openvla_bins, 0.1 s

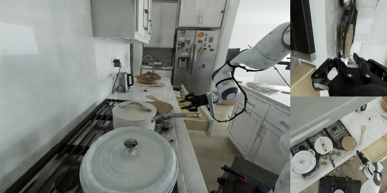R 252 58 879, -94 26 22, -32 -90 -30, 44. Camera 426, 3 -94 -35

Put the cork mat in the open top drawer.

126 128 127 128 127 128 129
